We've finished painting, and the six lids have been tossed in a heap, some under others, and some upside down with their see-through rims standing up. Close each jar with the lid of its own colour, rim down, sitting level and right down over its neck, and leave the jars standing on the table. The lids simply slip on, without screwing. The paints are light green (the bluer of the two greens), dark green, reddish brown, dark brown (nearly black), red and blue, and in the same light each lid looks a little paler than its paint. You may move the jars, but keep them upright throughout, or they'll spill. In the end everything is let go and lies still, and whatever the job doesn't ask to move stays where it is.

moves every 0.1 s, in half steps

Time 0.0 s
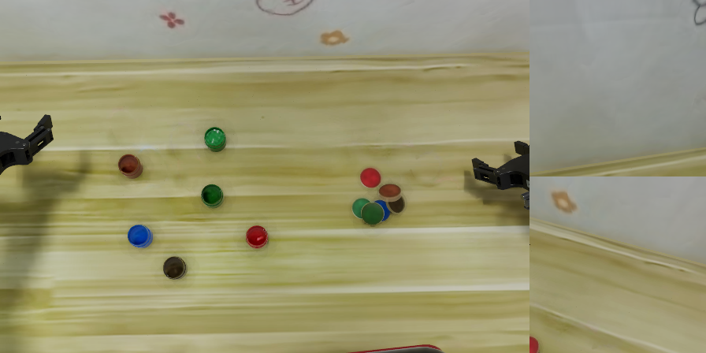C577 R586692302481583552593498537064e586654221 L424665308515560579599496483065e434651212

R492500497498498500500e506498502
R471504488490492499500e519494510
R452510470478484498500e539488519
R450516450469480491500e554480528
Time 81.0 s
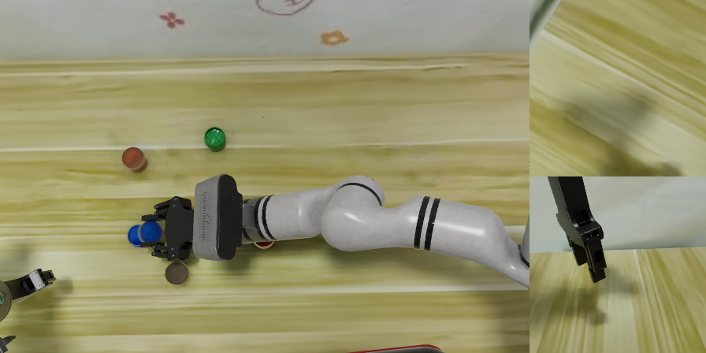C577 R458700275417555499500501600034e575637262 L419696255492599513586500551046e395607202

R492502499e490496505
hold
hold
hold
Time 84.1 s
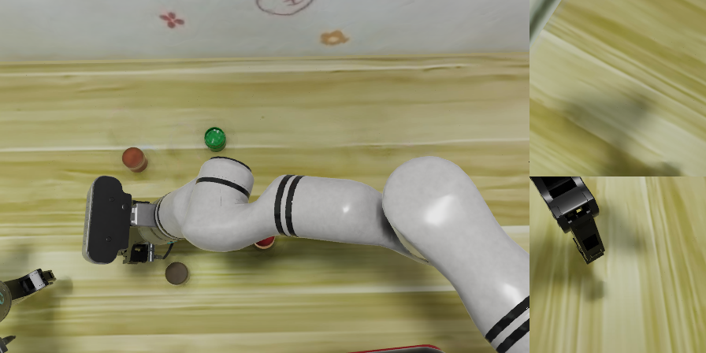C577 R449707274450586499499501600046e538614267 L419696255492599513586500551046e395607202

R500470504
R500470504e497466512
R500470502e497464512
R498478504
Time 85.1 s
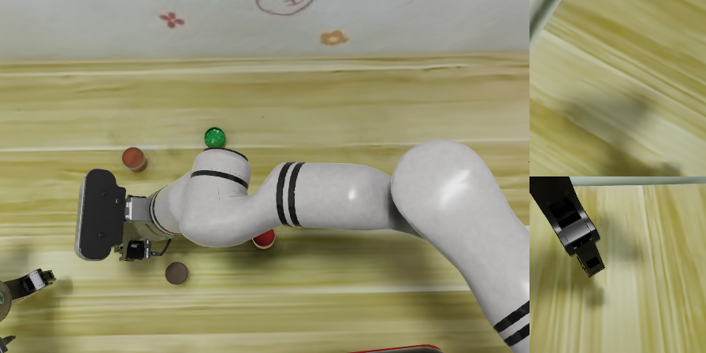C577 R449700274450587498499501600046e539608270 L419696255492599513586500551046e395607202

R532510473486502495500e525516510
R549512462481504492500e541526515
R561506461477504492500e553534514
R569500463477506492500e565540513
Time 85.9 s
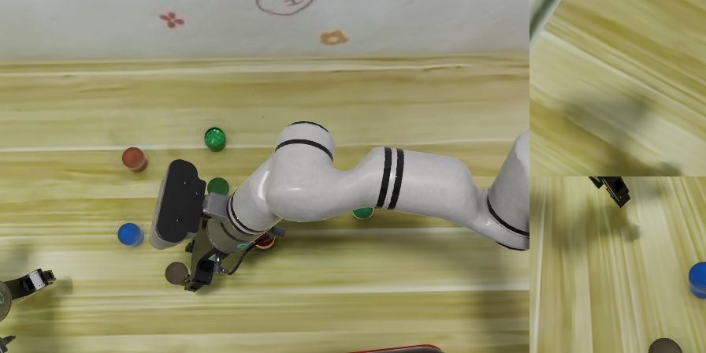C577 R477697264457587478510529595046e564624271 L419696255492599513586500551046e395607202

R621492548495526490500e595556470
R640498561499532488500e596554458
R659506567501540484500e597550448
R677512567504546478500e591544439
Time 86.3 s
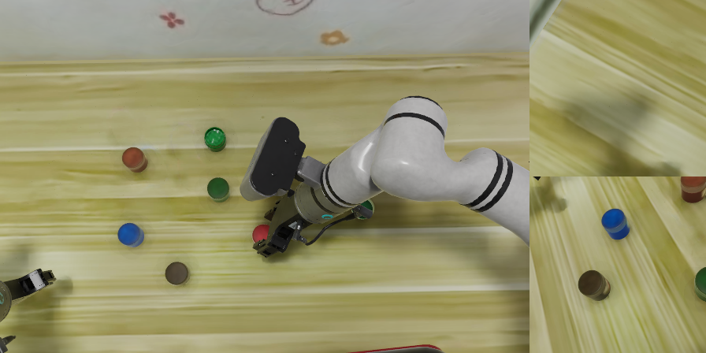C577 R506696276461591489536527589046e583634263 L419696255492599513586500551046e395607202

R692516556506548474500e582538432
R699516540506550472500e574532428
R699514522502550470500e564524427
R688508503502548472500e554518432
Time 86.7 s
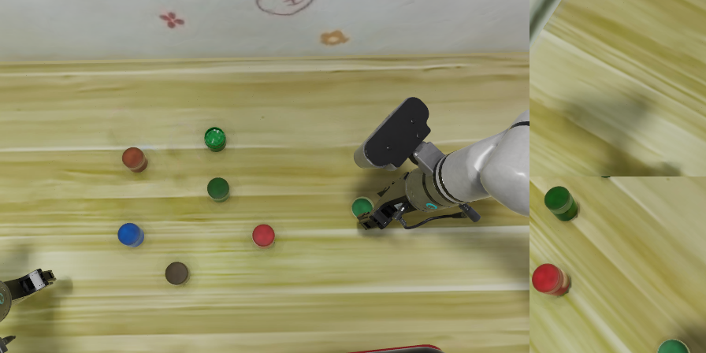C577 R546698284478598504569513571046e598640249 L419696255492599513586500551046e395607202

R668504487502544474500e545512437
R640502477500536476500e534508449
R602498478499526482500e521504464
R559498485499516490500e512502479
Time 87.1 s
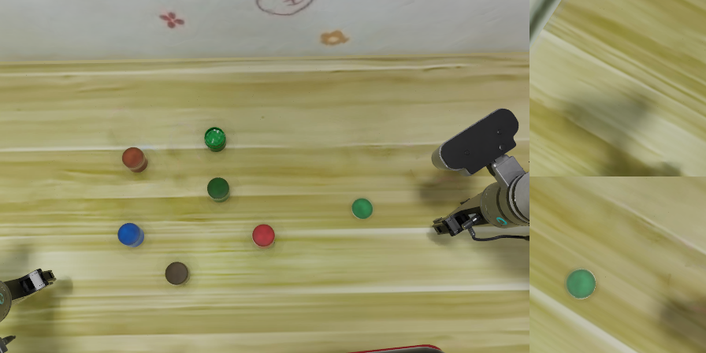C577 R572698281494600507584501554046e604642240 L419696255492599513586500551046e395607202

R523500494498506496500e505500490
R506502498
hold
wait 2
R487506507498506502500e489502507
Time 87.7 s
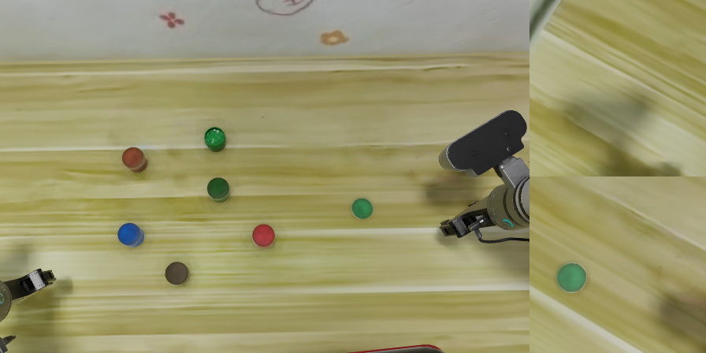C577 R573698280495600507586500552046e603642240 L419696255492599513586500551046e395607202

R446520522496516504500e463508531
R393536533492524505500e427512556
R361542531490526503500e402510566
R360540521492522495500e393502562
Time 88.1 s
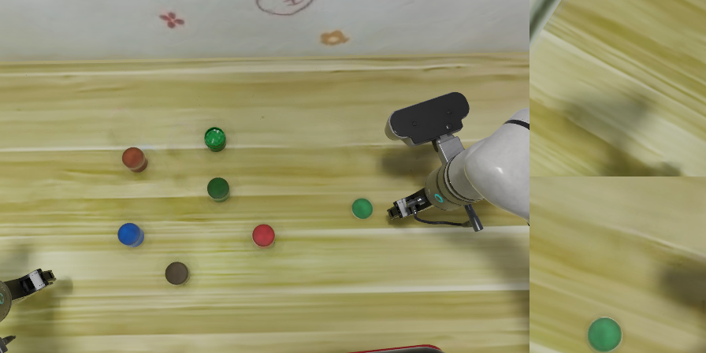C577 R554706286496600501594503533046e591643249 L419696255492599513586500551046e395607202

R381534510495514492500e402496548
R421520504498508494500e434496527
R466506501e471498510
R492500499
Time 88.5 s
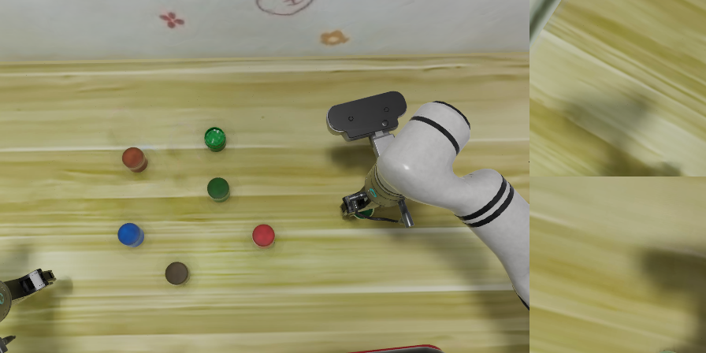C577 R541709287500600500596500528046e579643255 L419696255492599513586500551046e395607202

hold
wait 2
R498510500
R498518500
R498518498
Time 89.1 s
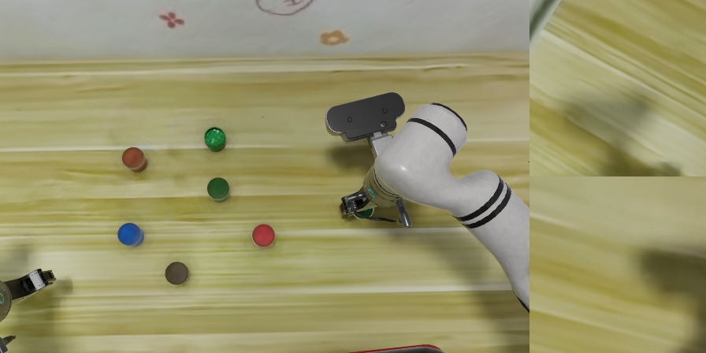C577 R541711287500600500596500528046e579643255 L419696255492599513586500551046e395607202

R498516498e515492507
R498516498e517490509
R504510504
R502508502
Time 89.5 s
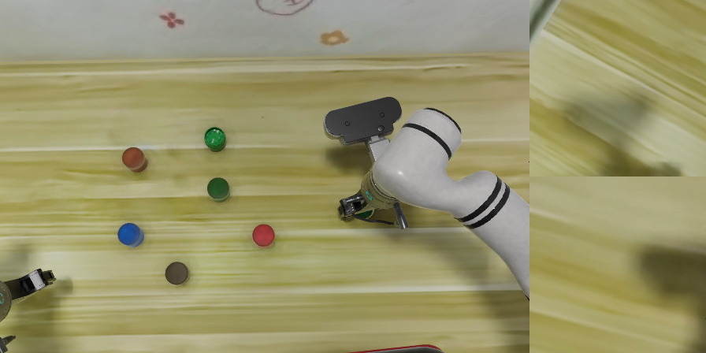C577 R540714287500600500596500528046e581642255 L419696255492599513586500551046e395607202

R500508500
R500506500500500500493
R500502498500498500493e507494507
R500500498500498500486e509492507
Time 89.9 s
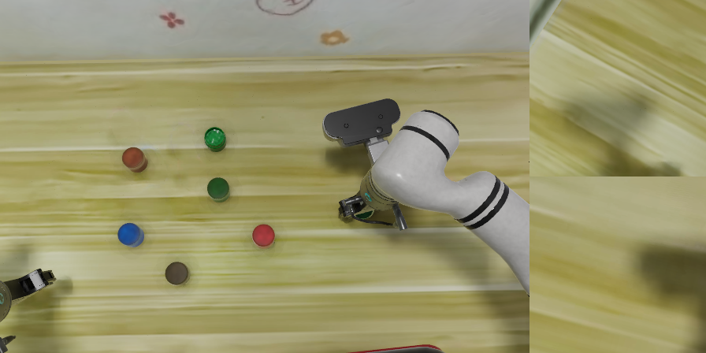C577 R541715286500600500596500528038e581642256 L419696255492599513586500551046e395607202

R502500502500500500486
R500500502500500500486
R498500500500500500488
R498500500500500500493
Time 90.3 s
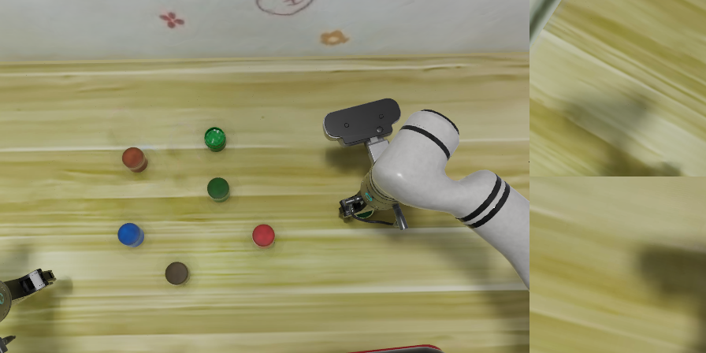C577 R541715287500600500596500528034e582642256 L419696255492599513586500551046e395607202

R500500500500500500493
R500496500500500500493
R500492500
R500482500
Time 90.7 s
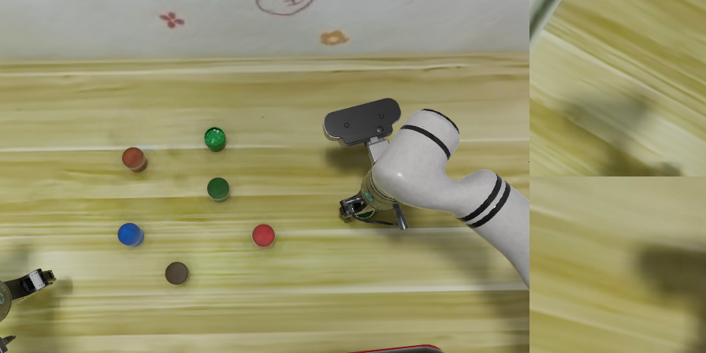C577 R541714286500600500596500528034e582641256 L419696255492599513586500551046e395607202

R498472502
R498470502
R500474500e511484517
R500486500e511486513
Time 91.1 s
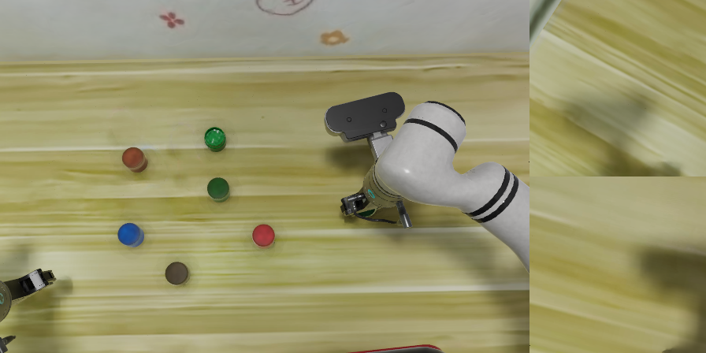C577 R541709286500600500596500528034e582639259 L419696255492599513586500551046e395607202

R502496504
hold
hold
hold
R498500494496504502490e502500498
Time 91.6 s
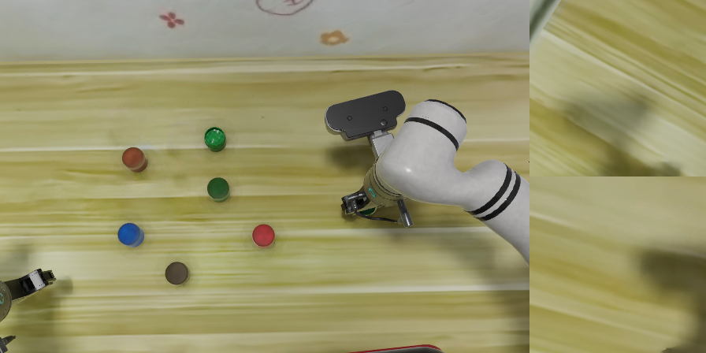C577 R540709286500600499596500528034e583639259 L419696255492599513586500551046e395607202

R498504478485518507490e502504496
R491506459471536514490e503508490
R481504436456552519490e503510486
R462492423444564526490e501514484
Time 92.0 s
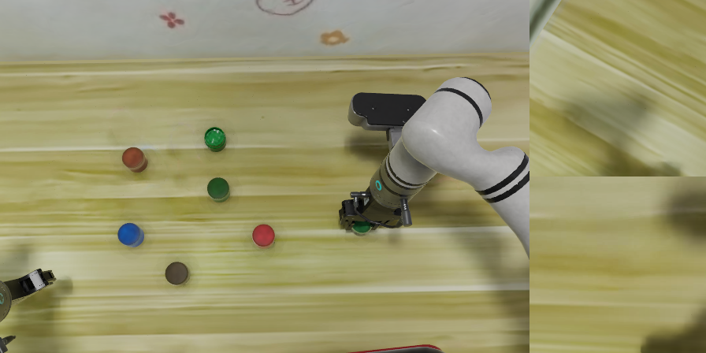C577 R537709278485596478599514495034e583640258 L419696255492599513586500551046e395607202

R440470419435570533490e502516480
R423446430427574538490e502516478
R412418451422576546490e500516478
R411390479420576552490e500518476
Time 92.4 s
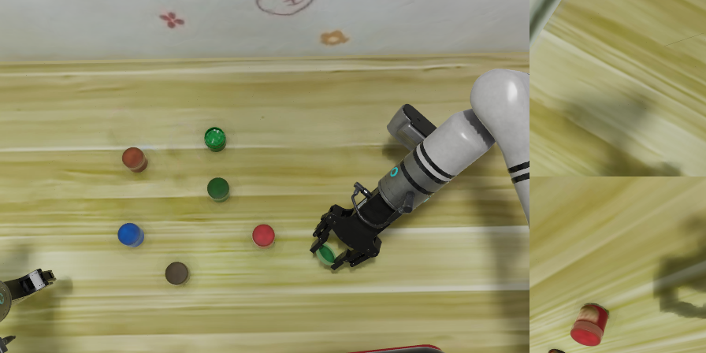C577 R521694266439564454572521434034e584643254 L419696255492599513586500551046e395607202

R423370510421570558490e500516476
R447362540427564560490e500514478
R475366560433558561490e500514478
R500380568443550558490e500514478
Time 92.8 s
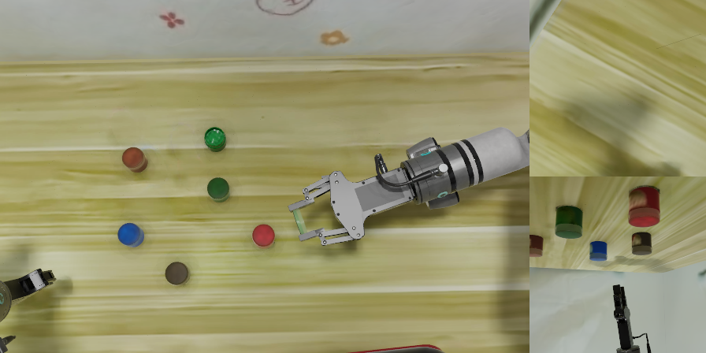C577 R512666276404507472528498404034e584645250 L419696255492599513586500551046e395607202

R517402564454540548490e497512482
R524428550469528538490e497508486
R518460530482516523490e499504492
R507486511493506509490e500504494
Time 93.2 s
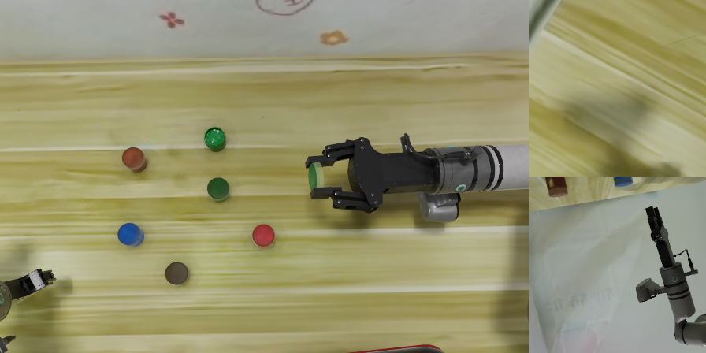C577 R516654285402482491513483402034e584647248 L419696255492599513586500551046e395607202

hold
hold
hold
hold
L518504503500502496500e502508504
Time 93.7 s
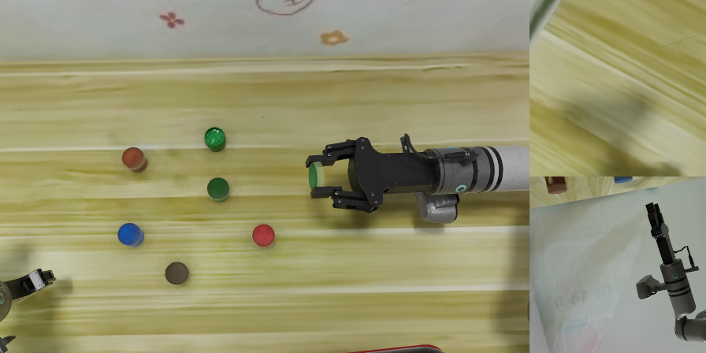C577 R516653285402481491512483402034e584647248 L420696255493599513586500551046e396609202

L569512510500506478500e507526507
L641516521502512454500e515550507
L702502536507514434500e525570510
L741472550512514421500e537582511
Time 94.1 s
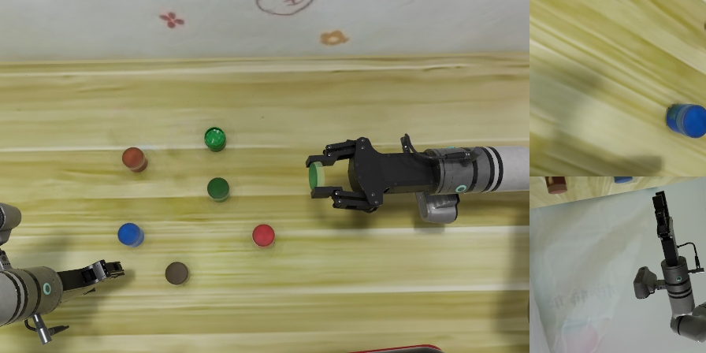C577 R516653285402481491512483402034e584647248 L451698260529595514585467542046e400618203

L754432563519512411500e547590514
L741388574524508408500e557588513
L708356579525502410500e563582513
L664342579527496418500e565572511
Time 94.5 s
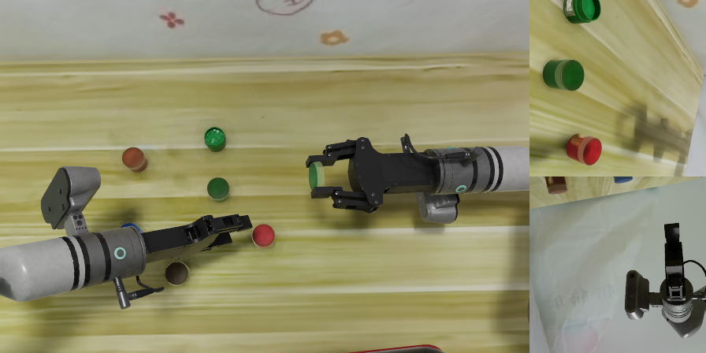C577 R516653285402481491512483402034e584647248 L496674275580555526548417527046e410635206

L617350572524490432500e561558509
L572380556516490447500e550542506
L535426535509494469500e532524505
L513470515503496486500e514510503
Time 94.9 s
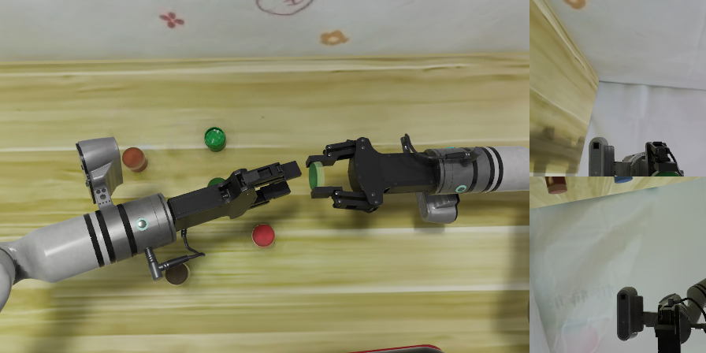C577 R516653285402481491512483402034e584647248 L509653285590524535518404519046e419643207

L506492502
hold
hold
hold
L512502501
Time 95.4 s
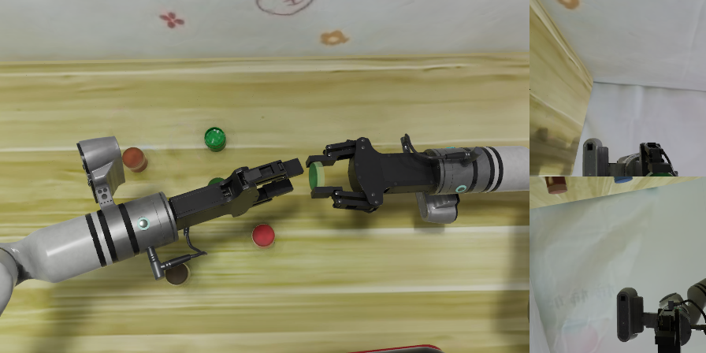C577 R516653285402481491512483402034e584647248 L510653286591523536517403519046e419643207

L520504502
L522502500500500502500
L518498501
L516498501
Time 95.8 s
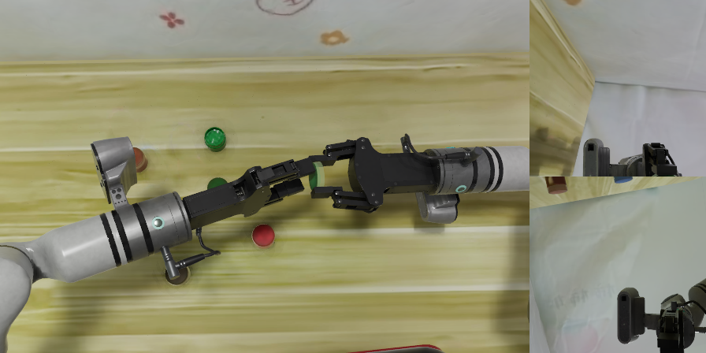C577 R516653285402481491512483402034e584647248 L513654286590524536518404520046e421644208

L516500501
L516500499
L512498499
L510498499
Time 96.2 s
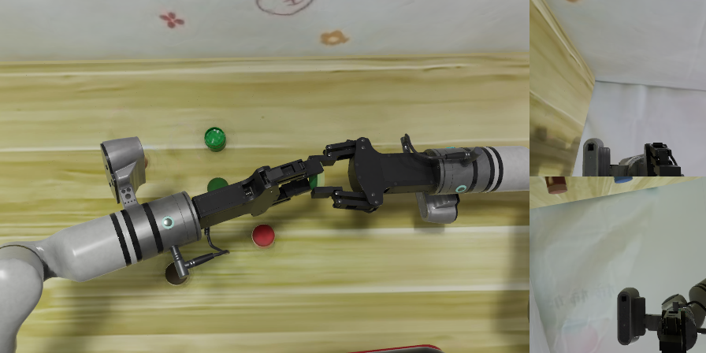C577 R516653285402481491512483402034e584647248 L515654286590524536518404520046e421644209

L510498501
L506498500502502500493
L504496500502502500493
L502498500500500500486
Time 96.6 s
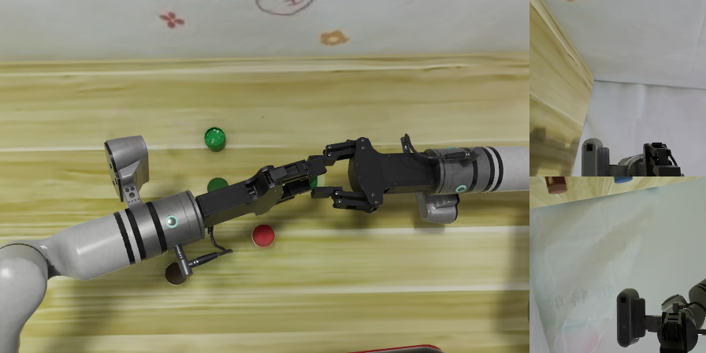C577 R516653285402481491512483402034e584647248 L516654286590524536518403519039e422645209

L502498498500500500486
L502498498500500500486
L502498498500500500488
L500500498502500500493
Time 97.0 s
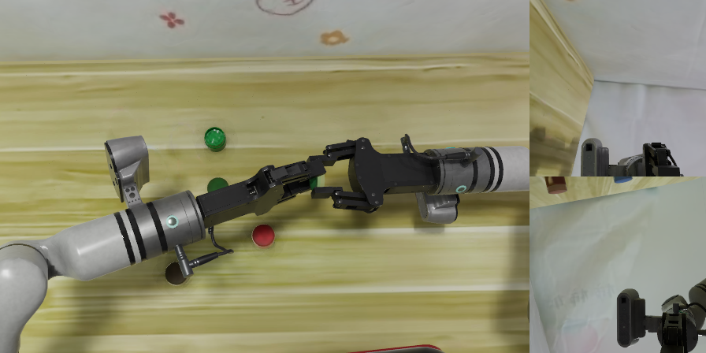C577 R516653285402481491512483402034e584647247 L516654286590524536518403519035e422645209

L500500500502502500493
L502498500500502500493
hold
hold
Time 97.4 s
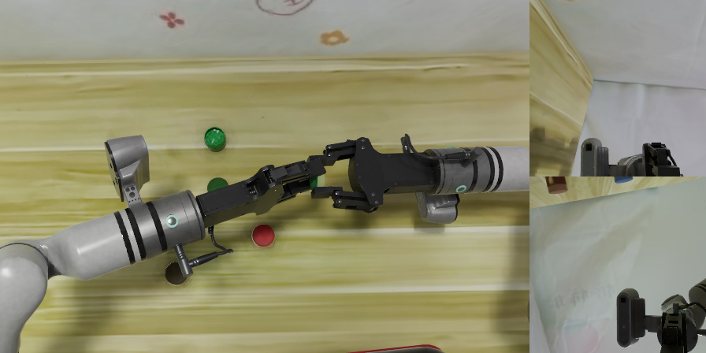C577 R516653285402481491512483402034e584647247 L516654287590524536518403519035e422645209

hold
R500500500500500500514
R500500500500500500513
R500500500500500500509
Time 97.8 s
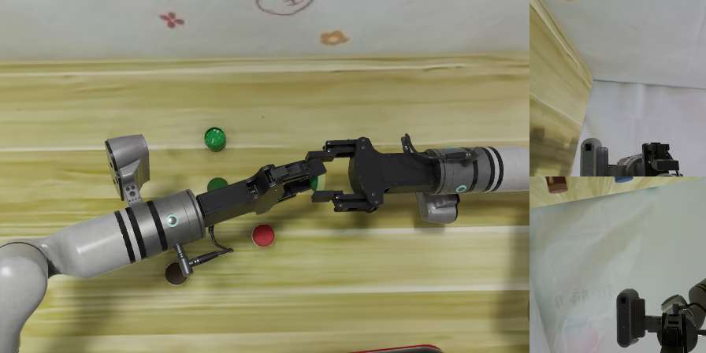C577 R516653285402481491512483402045e584647248 L517654287590524536518403519035e422645209

hold
hold
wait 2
R502500500 L496500498
R506500500 L492500499
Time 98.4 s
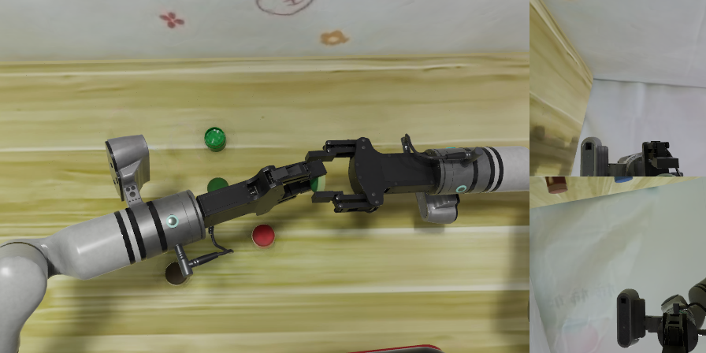C577 R516653285402480491512483402045e584647248 L516654286591524535518403519035e422645209

R508502501 L490498499
R510502501 L490500501
R510500501 L488502501
R510500501 L488500499
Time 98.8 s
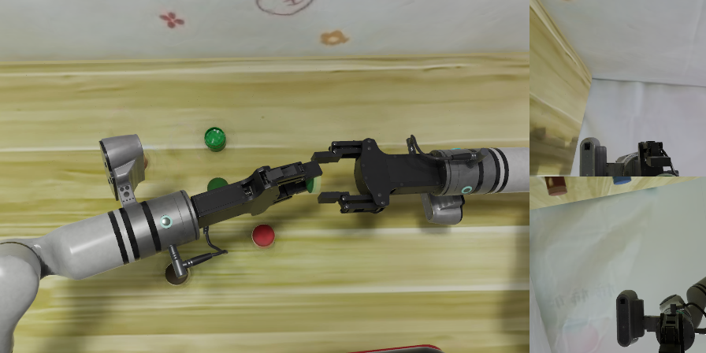C577 R518654285402480491512483402045e585646248 L515653286591523535518403518035e421644209

R508502503 L488502501
R508502503e518494501 L488502501
R506500500e518494499 L490502501
R507498507 L494502502
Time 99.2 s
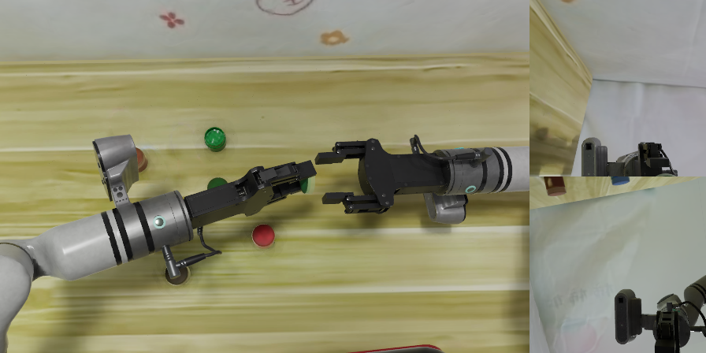C577 R519654285402480490513483402045e587645249 L514653286591523535518403518035e420644209

R504500504 L496502502
L496502502
L496502502
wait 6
L500512502504500506490e498498502
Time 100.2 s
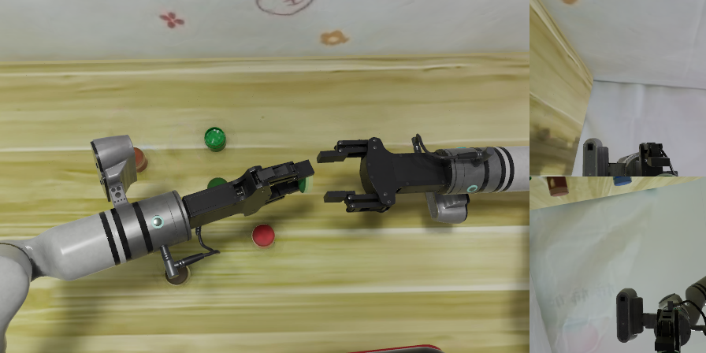C577 R519654286402480491512483402045e588645249 L513654286590524535519403518035e420643209

L497544512513502519490e493494513
L490582523523508538490e485486531
L477610534534514555490e480478547
L460624545547520568490e478470554
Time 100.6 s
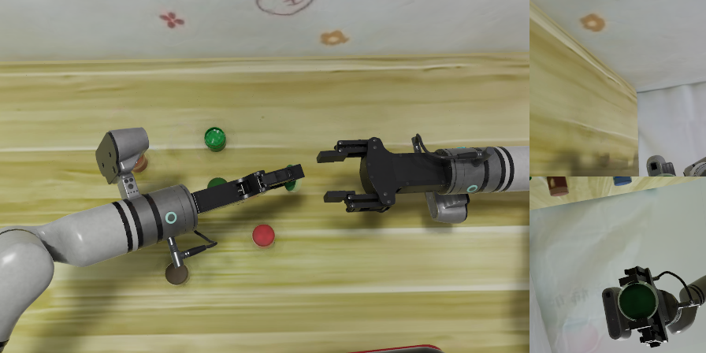C577 R519654286402480491512483402045e588645249 L509673291582545536549413497035e417640215

L439628555554526577490e477464558
L420616566558532579490e479460561
L412594573560538579490e483456561
L410568575556538575490e486456555
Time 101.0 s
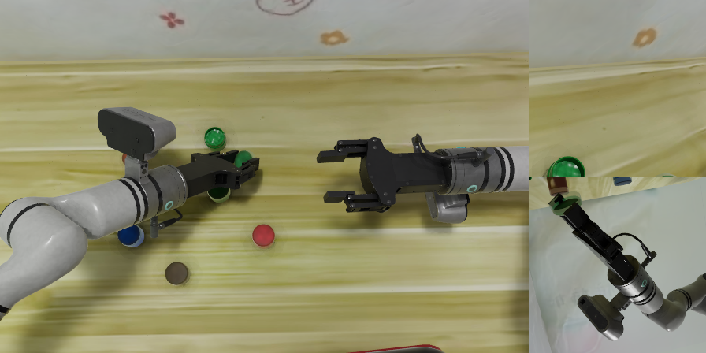C577 R519654286402480491512483402045e588645249 L492697304558569543580463453035e413632226

L418540572549536564490e490460545
L437520559538530549490e495468536
L465508537522520528490e498480522
L489500517509508511490e499492510
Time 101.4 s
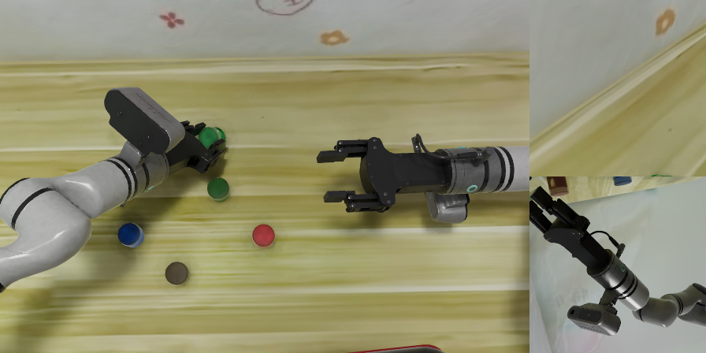C577 R519654286402480491512483402045e588645249 L481702313544575550575499434035e412627232

L500498504
L504496500
L506496500
L504498500
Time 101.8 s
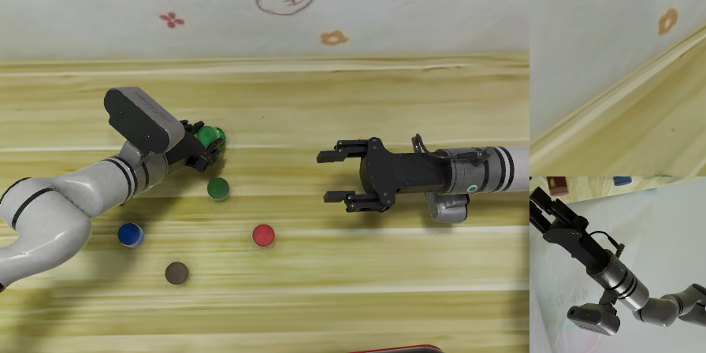C577 R519654286402480491512483402045e588645249 L480702314544575550575500434035e412627233

L504498500
L504498500
L504498500
L504498500
L504498500
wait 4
L502506502500500500505
L500514502
L500516502
L502514500
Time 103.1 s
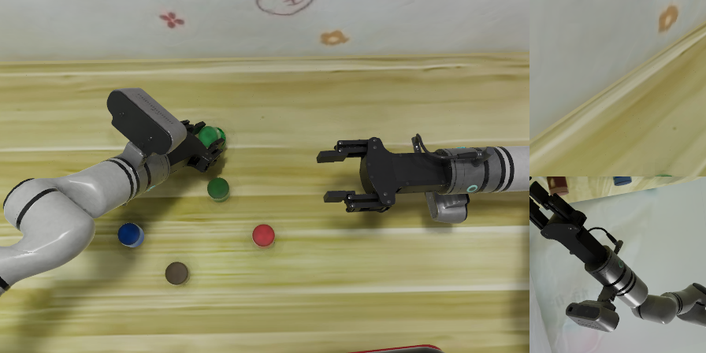C577 R519654286402480491512483402045e588645249 L481704314544574550575501434035e413628233

L504510502
L505506506
L507502509496500504500
L509502509489500509500
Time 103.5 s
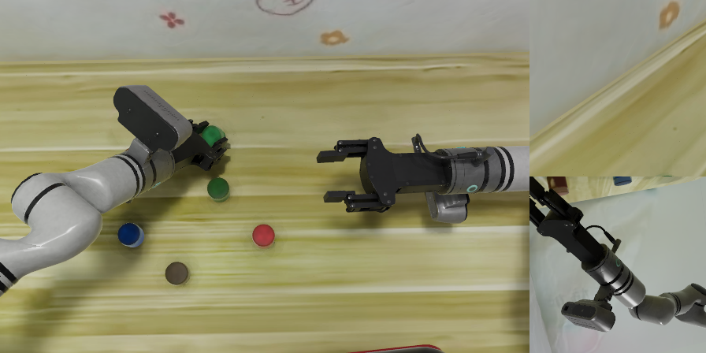C577 R519654286402480491512483402045e588645249 L482705315542577548575500434035e415627236

L509504511483500517500
L509502511478502522500
L511500511474502522500
L511502509474502522500
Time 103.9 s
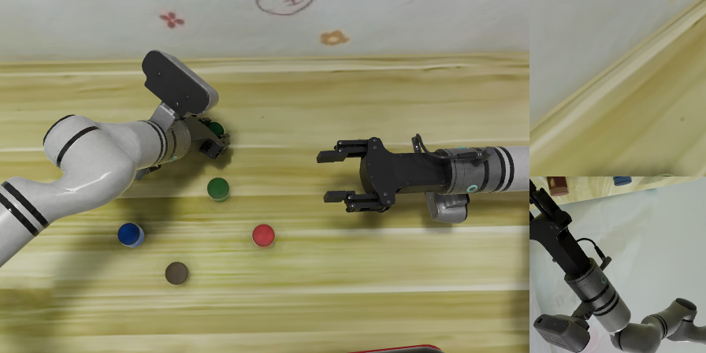C577 R519654286402480491512483402045e588645249 L482706317529589534575500434035e424622250

L513504507474502524500
L516504505474502524500
L516502503485502513500
L514502499
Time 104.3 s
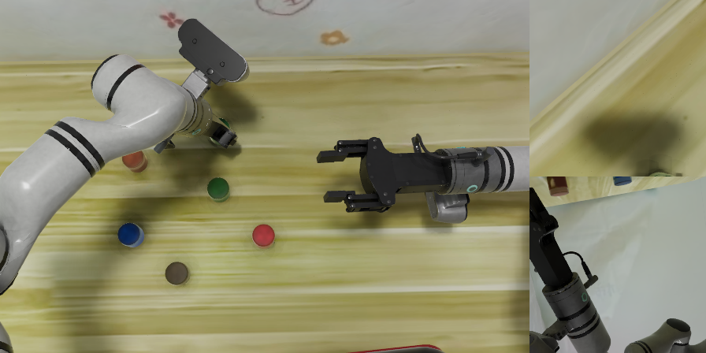C577 R519654286402480491512483402045e588645249 L485707319518596522575501433035e438616260

L502504498498500500514
L498504498500498500512
L500502498500498500508
hold
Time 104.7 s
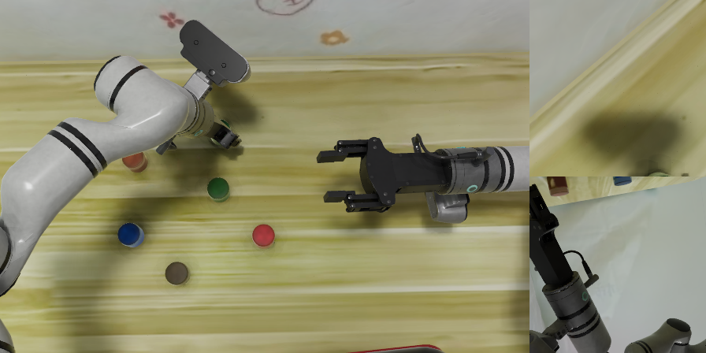C577 R519654286402480491512483402045e588645249 L485707318518596522575501434046e438616260

hold
hold
L498472500
L498442500
L500454504
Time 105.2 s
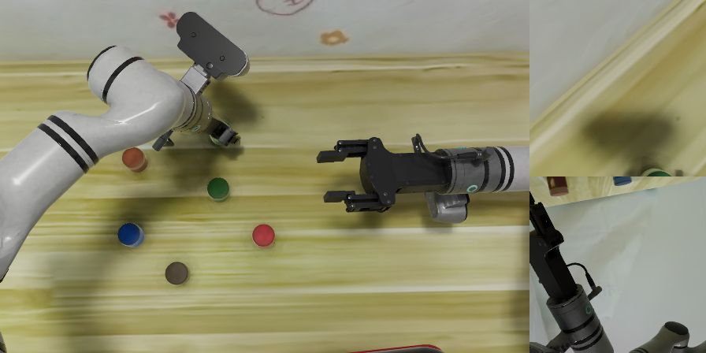C577 R519654286402480491512483402045e588645249 L485701318518596521575501434046e437614261

L498484502
hold
hold
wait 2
L478488494e478494494
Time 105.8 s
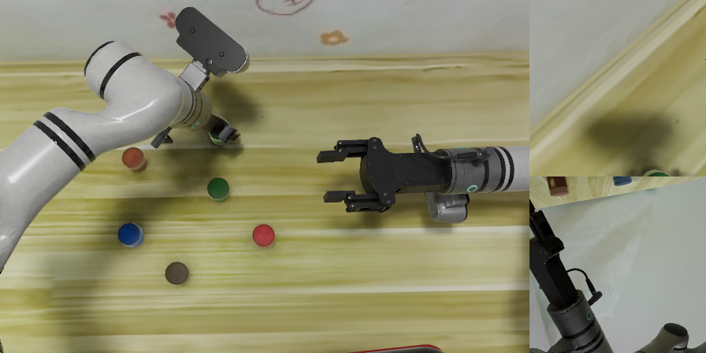C577 R519654286402480491512483402045e588645249 L484699318518596521575501433046e434612260

L432460478498500498500e434480477
L391440463496498502500e403470460
L394452465498496506500e421472461
L449480482e462486479
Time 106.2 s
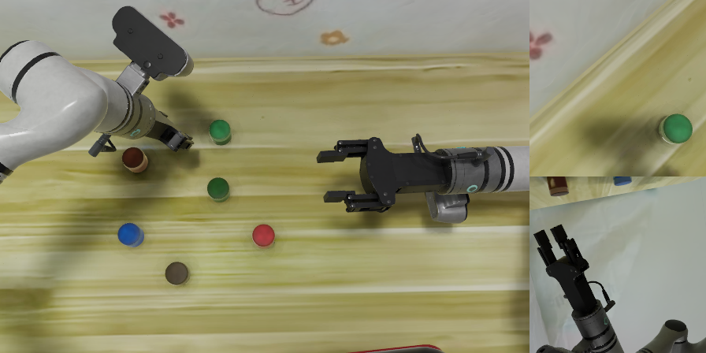C577 R519654286402480491512483402045e588645249 L468690312517597520575501434046e421608255

L486496495
hold
hold
hold
